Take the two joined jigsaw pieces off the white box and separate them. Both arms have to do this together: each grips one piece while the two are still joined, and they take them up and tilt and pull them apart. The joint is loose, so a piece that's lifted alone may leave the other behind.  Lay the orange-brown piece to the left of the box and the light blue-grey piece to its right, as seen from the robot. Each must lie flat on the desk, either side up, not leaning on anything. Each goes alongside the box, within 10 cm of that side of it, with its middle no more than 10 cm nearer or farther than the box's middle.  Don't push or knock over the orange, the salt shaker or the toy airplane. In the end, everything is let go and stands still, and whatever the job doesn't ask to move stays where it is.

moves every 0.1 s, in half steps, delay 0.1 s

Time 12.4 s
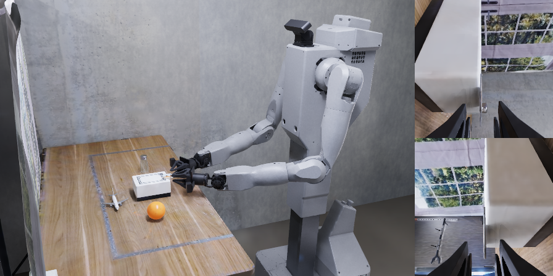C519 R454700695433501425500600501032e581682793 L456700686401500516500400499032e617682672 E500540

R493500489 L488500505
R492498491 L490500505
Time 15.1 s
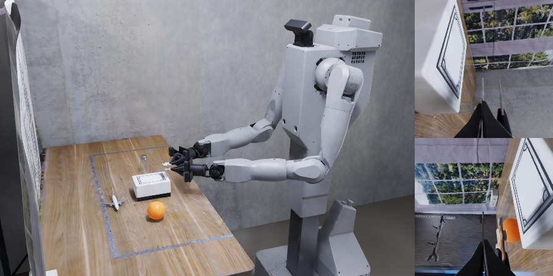C519 R454684693434505425496599510002e579681795 L456690688402506518496401510001e618681668 E500540

R488498532519502506500e495496522 L510488469482498497499
R489496528510502503500e501498511 L506492473489498496499e508500488
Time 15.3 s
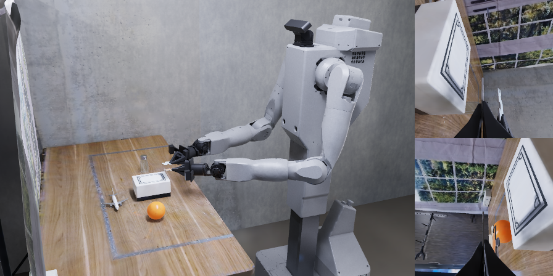C519 R453685696434510425494598519002e579681798 L457689684402509516494402517001e619681665 E500540

R490496524506502502500 L506494481492500498499e508500496
R492494520505500504500 L505488489
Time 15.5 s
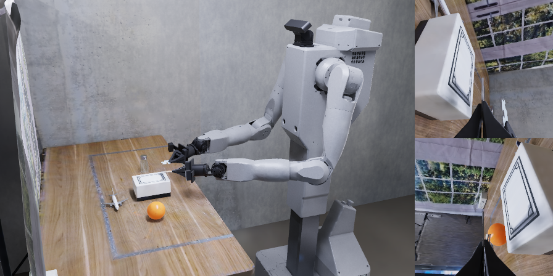C519 R453684697434510426493598520002e578680799 L457688681402510515493402520001e619681663 E500540

R490500526506500502500 L507494490496500499499
R488500524506502502500 L509500486494500498499
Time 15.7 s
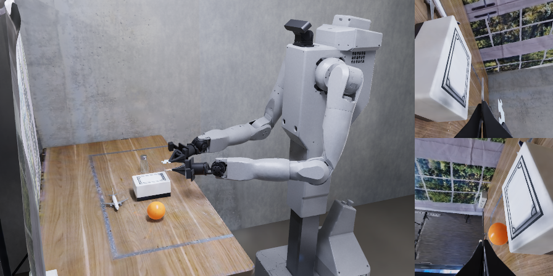C519 R453684697434511425492598521002e578680800 L457687682402510516493402521001e619681663 E500540

R487498527506502502500 L507498483494500498499
R488498526506502502500 L506498481494500498499
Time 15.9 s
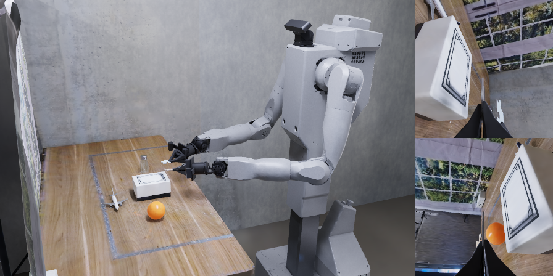C519 R452685699434512426492597523002e578680801 L458687680402511515492403522001e620681662 E500540

R489496522 L504498489
R491496516 L502498494
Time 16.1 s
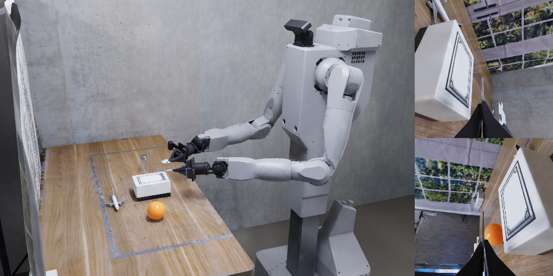C519 R452685700434513426492597524002e578680801 L458687679402512515492403524001e620681661 E500540

R492496512
R492496512
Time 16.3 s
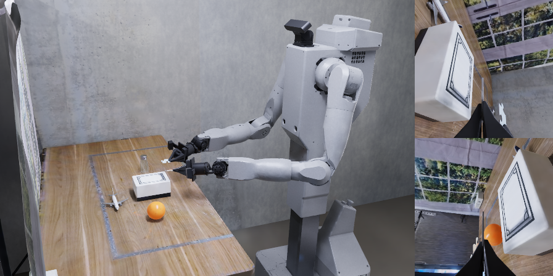C519 R452684700434513426492597524002e578680802 L458687679402512516492403524001e620681661 E500540

R492496512
R493498510
R496498507
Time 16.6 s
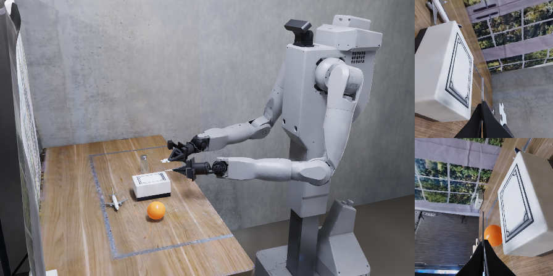C519 R451684701434513426492597524002e578680802 L458687679402512515492403524001e620680661 E500540

R497500503
hold
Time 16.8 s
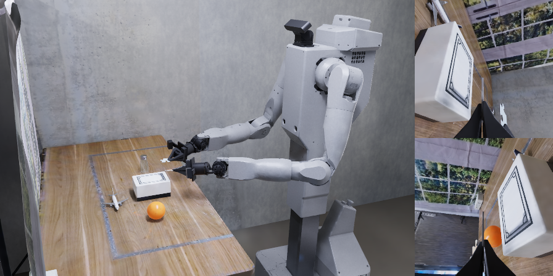C519 R451684701433513426492597524002e578680802 L458687679402512515492403524001e620680661 E500540

hold
R494502506502504492500 L500502494503496490499
R489504513507508485500 L498504485505492483499
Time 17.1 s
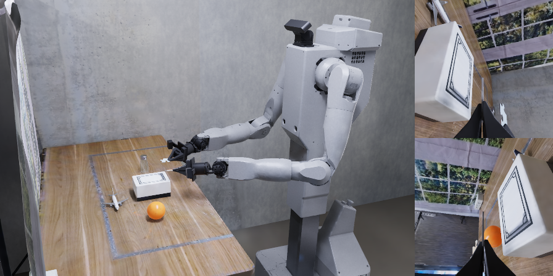C519 R451685702433516428494596527002e578680802 L459688678402515514488404524001e620680661 E500540

R484502518507512477500 L496500480508488480499
R484502518508512475500 L495502477508486475499
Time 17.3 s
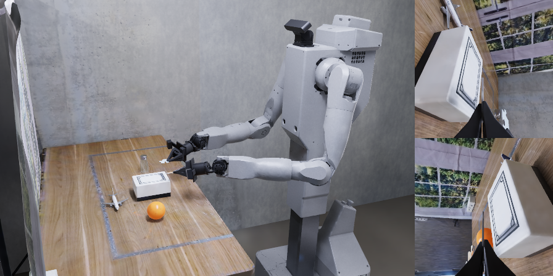C519 R449687706432525431503595531002e577680802 L459690675403524511479405522001e620680661 E500540

R479504519508514473500 L491502481510486474499
R479498512508514473500 L490498484510486474499
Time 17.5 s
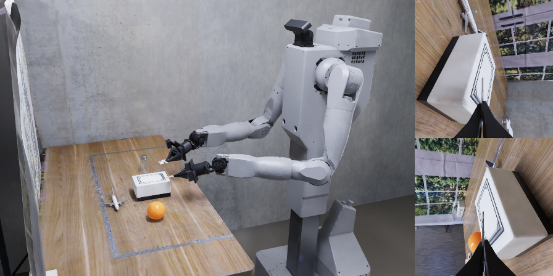C519 R447690709431535437515592535002e576679801 L459693672406535507467407518001e619680662 E500540

R481496509508514475500 L488494479510486476499
R480498510508514475500 L488494479510486476499
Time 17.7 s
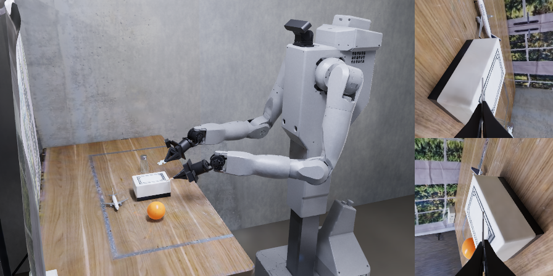C519 R445690711432544442525589538002e574679799 L459693670410544503457411513001e616680663 E500540

R479506514508514473500 L488502477510484474499e462490522
R479508512508514473500e476490463 L488504479510484474499e457488522
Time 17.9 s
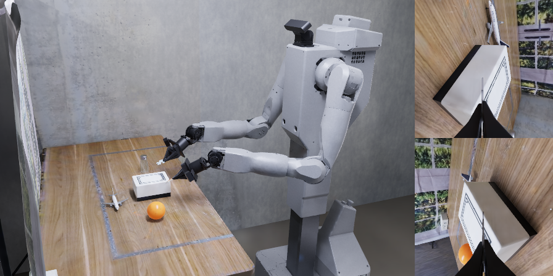C519 R443690713433553447535585540002e572678796 L459693667415552499448415508001e613679665 E500540

R477520512510516474500e474488463 L488516484510486474499
R481532509508516473500 L488524484508486473499
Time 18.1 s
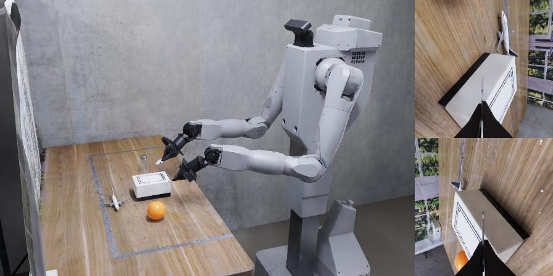C519 R441692716436561454546579540002e569677793 L458695665421561497439421502001e609678666 E500540

R489550496506508481500 L488538490506490481499
R493554489501504490500 L486540498504494493499
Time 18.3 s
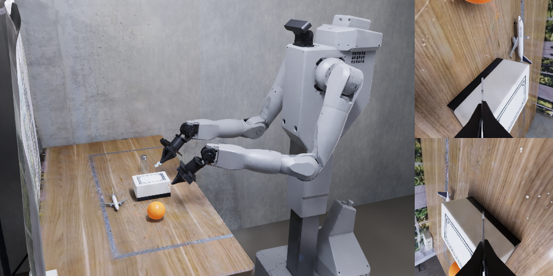C519 R439697717439567458553574541002e567676791 L457699663426567495433426498001e606676667 E500540

R497552489502502494500 L491540503503496497499
R502548488 L494540505
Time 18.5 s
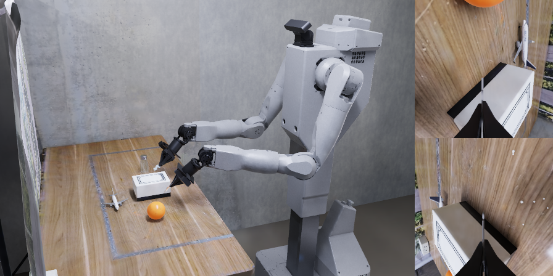C519 R438702718440569459556573540002e567675789 L456703662427568494432427497001e604676668 E500540

R500538487 L492532504
R503532484 L492526504503500499499
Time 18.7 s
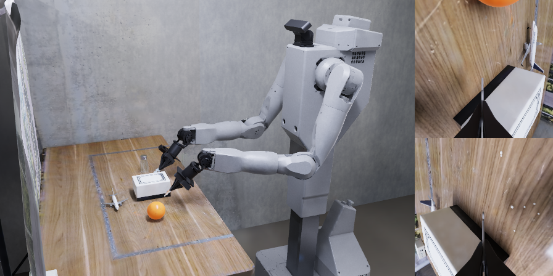C519 R437706718440569460556572540002e567675789 L456706662427568494432427496001e604676669 E500540

R505526483501500498500 L494520505
R505516483e492496504 L494514506
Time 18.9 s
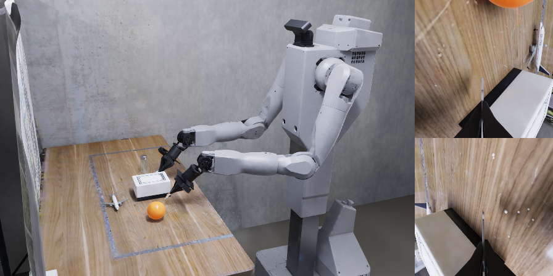C519 R438709718440570460557572540002e567675788 L456710662428569494431428496001e604676669 E500540

R503510482e492496506 L494508506
R500510485 L494508506e495496490
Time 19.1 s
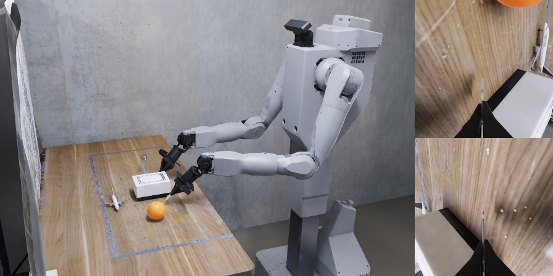C519 R439710715441570459557572540002e567675788 L456711662428569494431428495001e604676669 E500540

R497512495 L492510506e495494490
R499516496 L492510504
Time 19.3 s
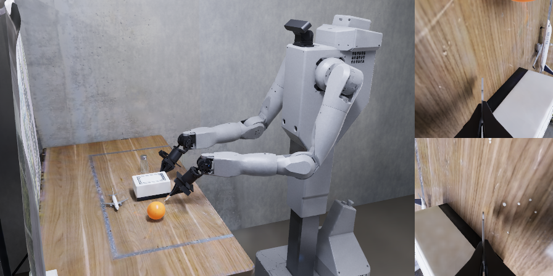C519 R438711715441569459557572540002e566675788 L455712665428569496431428496001e603676669 E500540

R500514494 L493508496
R502508492 L495502496
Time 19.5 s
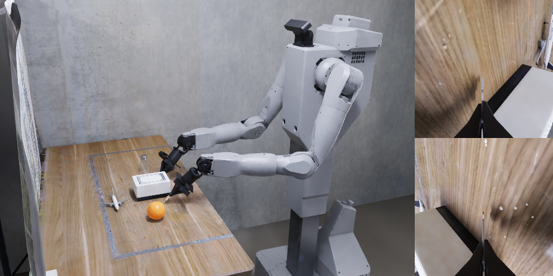C519 R438713715441570460557572539002e566675788 L455714664428569496431428496001e603675669 E500540

R503502490 L494498500
R504500489 L494494500
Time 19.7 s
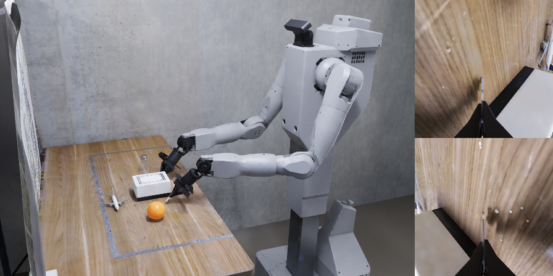C519 R438714716441570460558572539002e566675788 L455714664428569495431428496001e603675669 E500540

R502498488 L496494501
R502498488 L496494501
R503498490 L496494501
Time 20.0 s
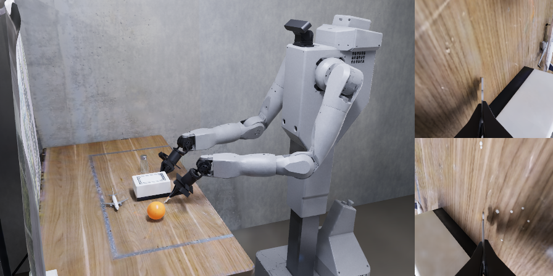C519 R438713715441570460557572540002e566675788 L455714664428569495431428496001e603675669 E500540

R502500494 L496496501
L498496499
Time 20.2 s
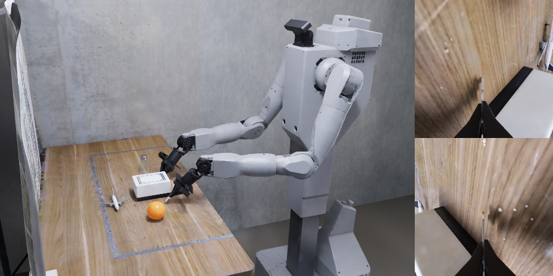C519 R438713715441569459557572540002e566675788 L455713664428569495431428496001e603675669 E500540

hold
hold
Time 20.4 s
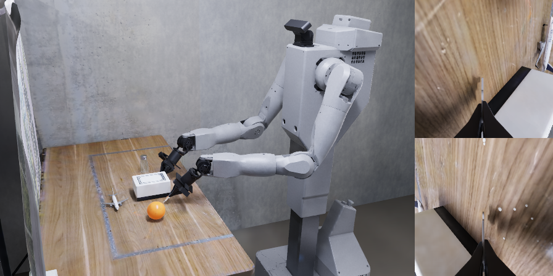C519 R438713715441570459557572540002e566675788 L454713664428569495431427496001e603675669 E500540

R500500500500500500529 L500502500500500500529
R500500500500500500529 L500502500500500500529
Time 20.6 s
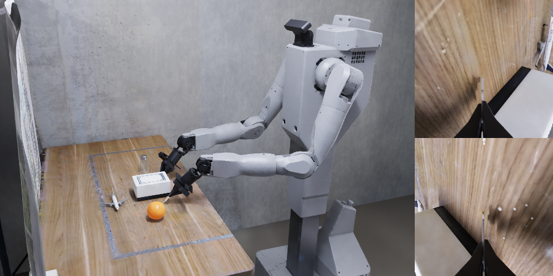C519 R438713715441570459557572540010e566675788 L454713664428569495431427496009e603675669 E500540

R500500500500500500521 L500500500500500500521
hold
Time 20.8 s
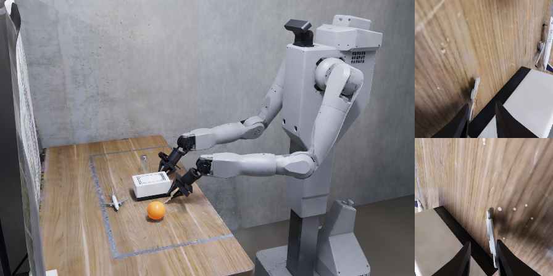C519 R438713715441570459557572540030e566675788 L454713664428569495431427496029e603675669 E500540

hold
hold
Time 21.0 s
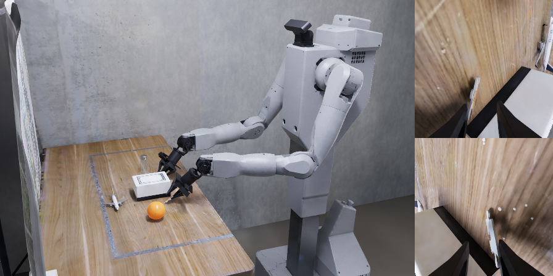C519 R438713715441570459557572540030e566675788 L454713664428569495431427496029e603675669 E500540

hold
R510500507 L512500502
R521500515 L524500503
R533498523 L539498502
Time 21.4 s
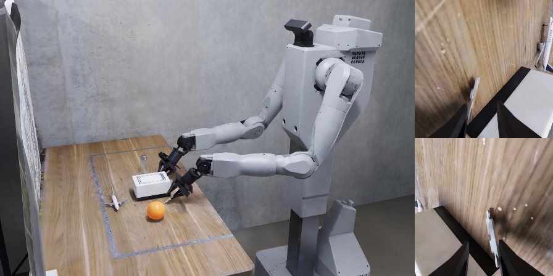C519 R439712714440569459556573540030e567675789 L455712664427568495432427496029e604676668 E500540

R541502536 L552502502
R542488540 L554484500
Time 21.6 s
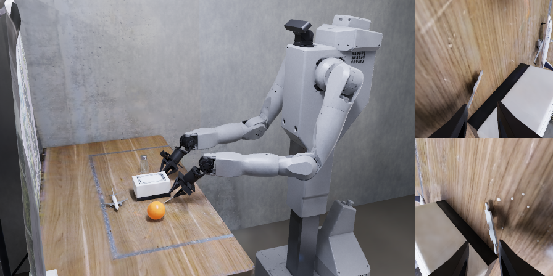C519 R443711716440569459556573541030e570677791 L460712665427568495432427496029e608678668 E500540

R539470542 L552466500
R525444535 L538444499
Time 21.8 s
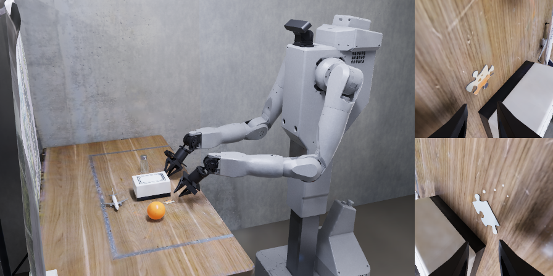C519 R448710718441570459556572541030e574679795 L466709665428569495431428495029e613679667 E500540

R514436529 L528438498
R506436521e493494536 L515438498
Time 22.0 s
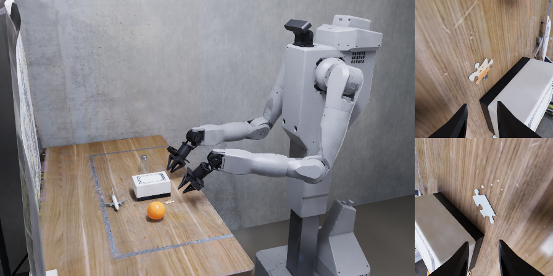C519 R450704720441570459557571541030e575679798 L469704665428570495431428495029e615680666 E500540

R505444518e488490538 L511444497e503494470
R500470521 L507470498e501494475
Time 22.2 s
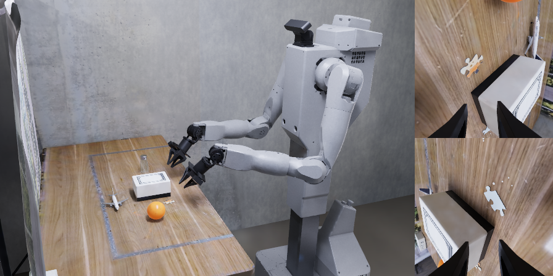C519 R451697722441569459557572540030e574678800 L470698666428569496431428494029e616680663 E500540

R499488510 L502490492
L501498496
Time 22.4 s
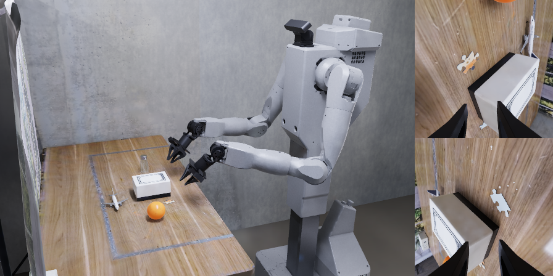C519 R450695724439569460556573540030e573678802 L470696664427569495432427495029e616679662 E500540

R501504503
hold
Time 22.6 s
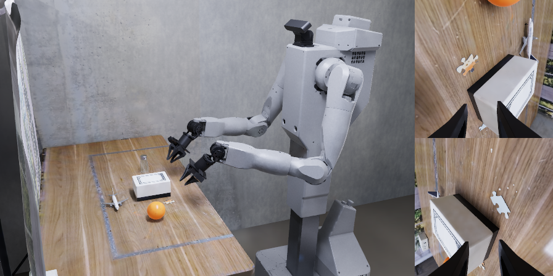C519 R450695724439569460556573540030e573678803 L470696664427569495432427495029e616679661 E500540

R502504501
hold
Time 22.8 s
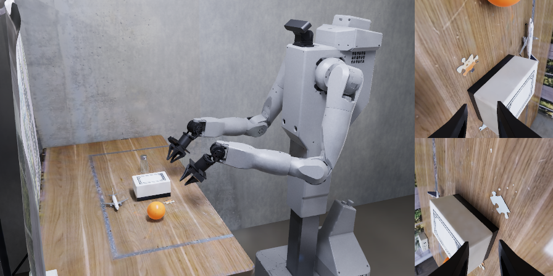C519 R450695724440569460556573540030e573678803 L470696664428569495431427495029e616679661 E500540

hold
hold
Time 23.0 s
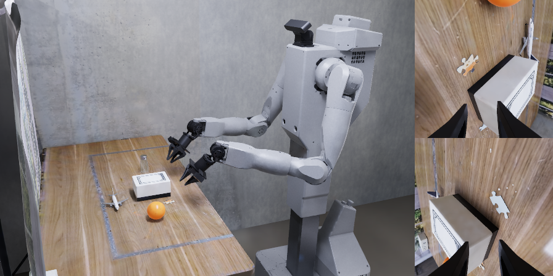C519 R450695724440569460556573540030e573678803 L470696664428569495431427495029e616679661 E500540

hold
hold
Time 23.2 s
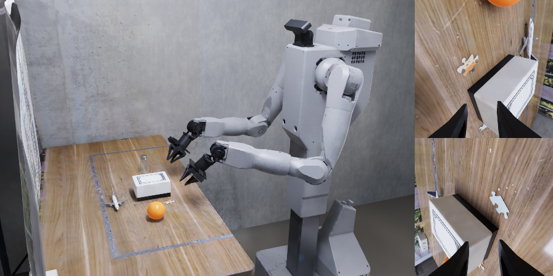C519 R450695724440569460556573540030e573678803 L470696664428569495431427495029e616679661 E500540

hold
hold
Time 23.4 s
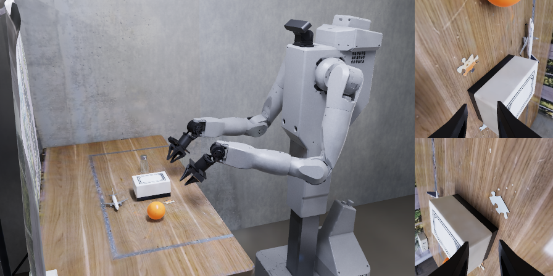C519 R450695724440569460556572540030e573678803 L470696664428569495431427495029e616679661 E500540

hold
hold
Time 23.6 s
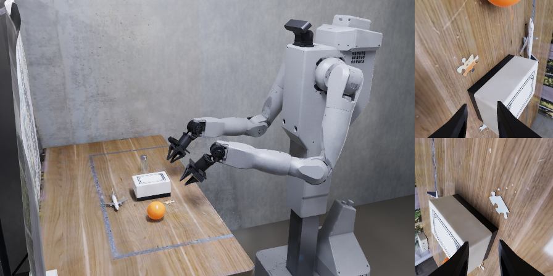C519 R450695724440569460556572540030e573678803 L470696664428569495431427495029e616679661 E500540

done
